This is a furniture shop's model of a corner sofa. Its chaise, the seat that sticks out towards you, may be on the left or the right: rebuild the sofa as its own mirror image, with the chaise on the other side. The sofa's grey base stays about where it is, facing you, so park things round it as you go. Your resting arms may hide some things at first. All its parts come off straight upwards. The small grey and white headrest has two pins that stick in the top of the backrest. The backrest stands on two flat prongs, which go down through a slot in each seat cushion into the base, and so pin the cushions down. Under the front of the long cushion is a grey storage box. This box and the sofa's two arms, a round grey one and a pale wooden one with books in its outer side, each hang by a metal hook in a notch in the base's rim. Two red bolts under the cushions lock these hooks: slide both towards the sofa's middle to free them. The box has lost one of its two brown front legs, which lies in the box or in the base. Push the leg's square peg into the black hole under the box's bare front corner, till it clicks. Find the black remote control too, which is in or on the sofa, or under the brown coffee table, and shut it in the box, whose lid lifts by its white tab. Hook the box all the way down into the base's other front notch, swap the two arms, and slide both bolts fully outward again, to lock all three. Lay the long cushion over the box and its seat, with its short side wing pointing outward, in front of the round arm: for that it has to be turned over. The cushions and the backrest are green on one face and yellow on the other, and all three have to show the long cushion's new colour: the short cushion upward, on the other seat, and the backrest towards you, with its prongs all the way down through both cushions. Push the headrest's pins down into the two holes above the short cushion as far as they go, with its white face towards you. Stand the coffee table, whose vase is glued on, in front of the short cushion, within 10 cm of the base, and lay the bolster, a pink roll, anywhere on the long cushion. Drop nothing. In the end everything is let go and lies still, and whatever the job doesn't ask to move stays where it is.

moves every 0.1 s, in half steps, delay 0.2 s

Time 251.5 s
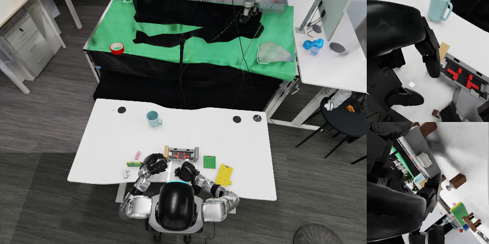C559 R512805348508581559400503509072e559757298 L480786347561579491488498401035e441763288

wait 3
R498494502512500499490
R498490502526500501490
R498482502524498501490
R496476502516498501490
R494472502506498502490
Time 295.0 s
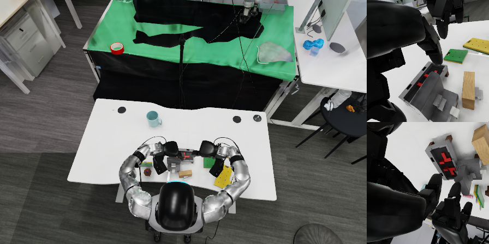C559 R534776355494600503400494507089e567728314 L492781354502600499400502503090e443737324

L504498508
L504496506
L504494504
L504494504
L504494504
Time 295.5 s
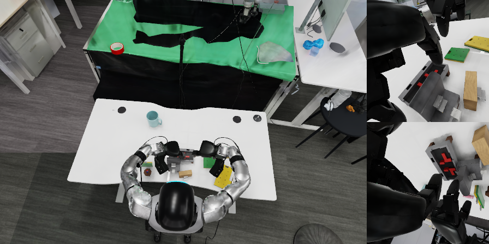C559 R534776355494600503400494507089e567728314 L492782355501600500400501503090e444738325

L504496504
L504498502
L502498502
hold
hold
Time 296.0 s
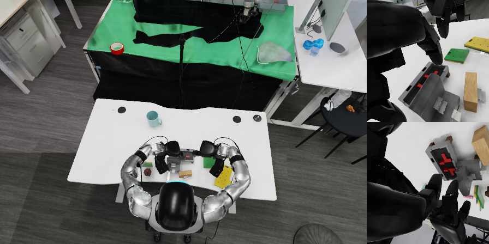C559 R534776355494600503400494507089e567728314 L493782355501600500400501503090e445738325

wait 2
L500512500
L498524500498500502500
L496530498
L494526494
L494522494
L498522494
L498524494
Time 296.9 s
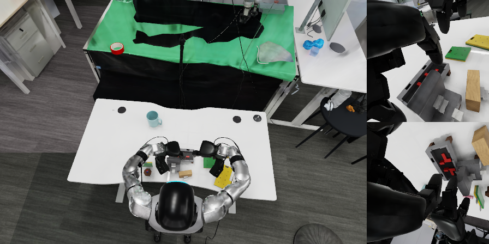C559 R534776355494600503400494507089e567728314 L493785356501600501400501502090e447739325

L496524494
L494524494
L496520494
L496514494498500502460
L496510492498500502460
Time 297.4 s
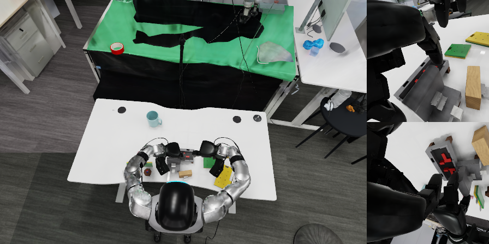C559 R534776355494600503400494507089e567728314 L493789356502600501400502502090e448740325

L496508492498500502460
L496506494498500502460
L496506494498500502460
L496506494498500502460
L498506494
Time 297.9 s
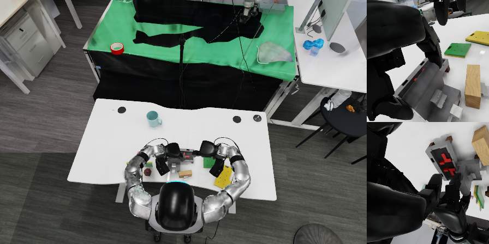C559 R534776355494600503400494507089e567728314 L493789356502600501400502502074e448740325

L498506496
L498504496
L498504496
L498504496
L498504496
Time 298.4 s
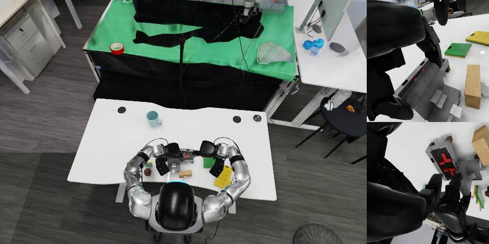C559 R534776355494600503400494507089e567728314 L493789356502600501400502502074e448740325

L498504496
L498504496
L498504496
L498504498
L498504498
L498504498
L498504496
L498504498
L500504496
L502490498500502498490
L504474500504504496490
L502458500502498498490
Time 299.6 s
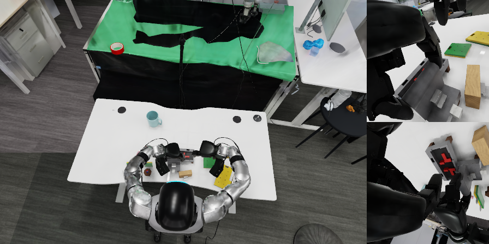C559 R534776355494600503400494507090e567728314 L493789356502600501400502502074e447740325

L502442506500492498490
L509444516502474492490
L509460520504462492490
L507468524508454492490
L506468528510452491490
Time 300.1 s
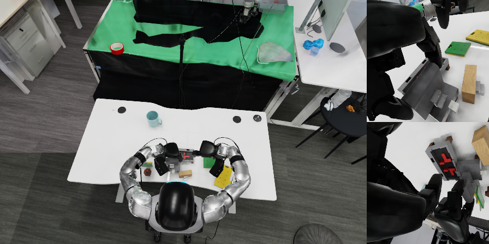C559 R534776355494600503400494507090e567728314 L490785354497600497400497495074e443739323

L502468532510450493490
L500468536510448493490
L498472536510450493490
L494474538510450493490
L492474541512450495490
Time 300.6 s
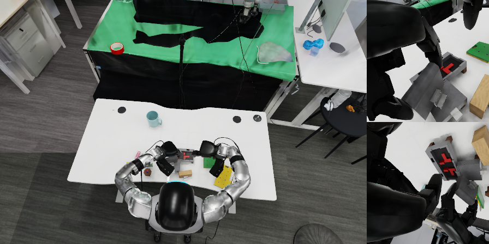C559 R534776355494600503400494507090e567728314 L489784356498600496408497462074e438742318

L492476542512450497490
L492476542514450497490
L490478543514448497490
L488480543514448497490
L489480545514450497490
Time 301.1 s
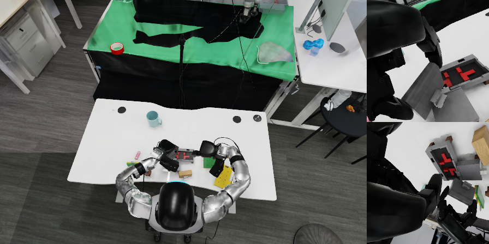C559 R534776355494600503400494507090e567728314 L487784360499600495427496432074e439745316

L489482545512450497490
L485484545512448499490
L483486545514448499490
L481484545514448501490
L484484543514448501490
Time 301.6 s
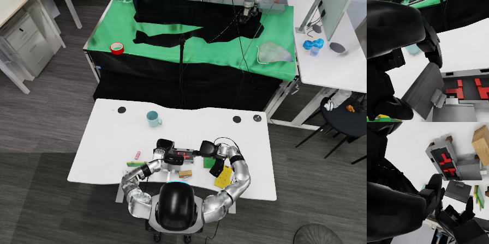C559 R534776355494600503400494507090e567728314 L485786365500600495456495410074e445749317

L484484543514450501490
L484484535514464501490
L486486529514478503490
L491488527514488503490
L495492524514490501490
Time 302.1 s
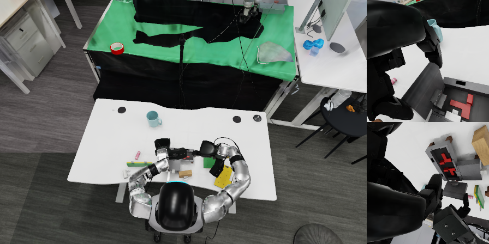C559 R534776355494600503400494507090e567728314 L483788369500600495486495401074e452752319

L495492524514490501490
L495494520512492501490
L497492516510496501490
L499490514508498502490
L501488512508500502490
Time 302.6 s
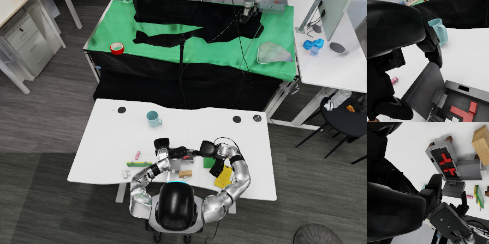C559 R534776355494600503400494507090e567728314 L482789371500600497492497400074e454753318

L501488512508500502490
L501488510508500502490
L501488510508500502490
L501488510508500502490
L501488510508500502490
L500490508
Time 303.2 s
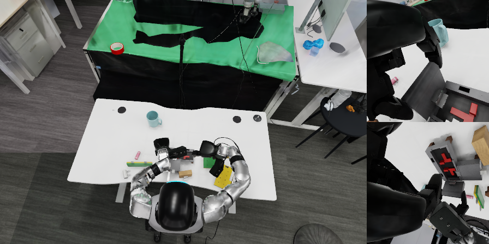C559 R534776355494600503400494507090e567728314 L482789371500600498493498400074e455753318

L500492506
L500494504
L500496502
hold
hold
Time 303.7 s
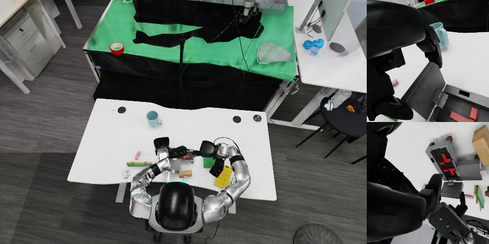C559 R534776355494600503400494507090e567728314 L482788372499600501492501400074e455753319

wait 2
L496500500498498504490
L492500500499496510490
L492502500498496508490
L496504496496498504490
L500504496
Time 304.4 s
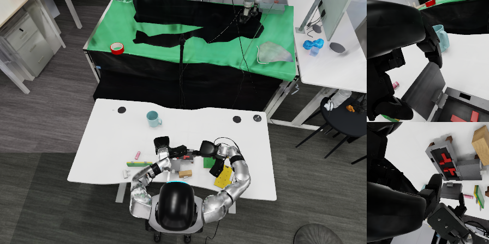C559 R534776355494600503400494507090e567728314 L482787373497600502493501400074e455752319

L500504496
hold
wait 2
L500512498
L502522500
L500520500
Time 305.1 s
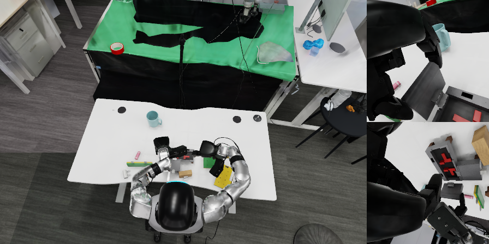C559 R534776355494600503400494507090e567728314 L481788372496600500494500400074e455752319

L504516500
L508514500
L506516500
L504516498
L500516498
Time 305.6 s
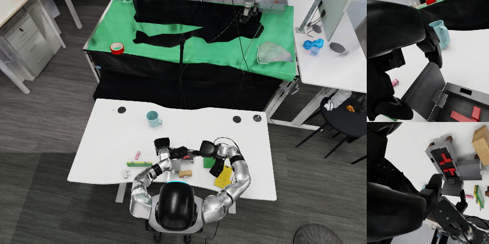C559 R534776355494600503400494507090e567728314 L482791372495600500494500400074e457753318

L502516498
L502516498
L502518496
L502514496
L500510498
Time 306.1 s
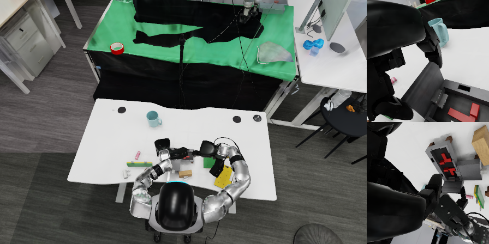C559 R534776355494600503400494507090e567728314 L482794372495600501494500400074e458754318

L500506498
L500506496
L500504496
L500504496
L502504496
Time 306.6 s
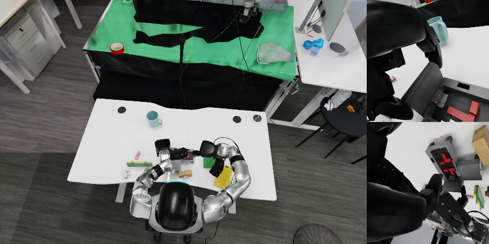C559 R534776355494600503400494507090e567728314 L482795373495600501494500400074e459755317

L502504496
L502504496
L502504498
L502504498
hold
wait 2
